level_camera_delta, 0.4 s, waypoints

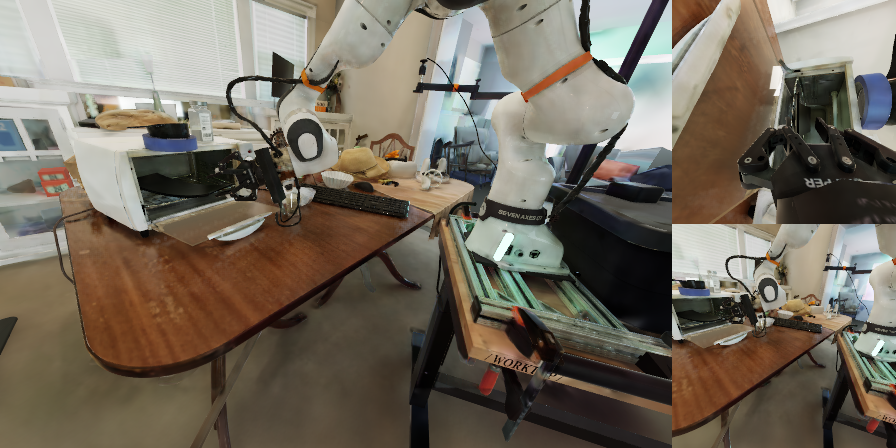R -314 206 625, -93 31 -19, -33 -94 6, 48. Camera 310, 3 43 90, 100 -7 0

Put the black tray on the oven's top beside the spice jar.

R500501499499499499496
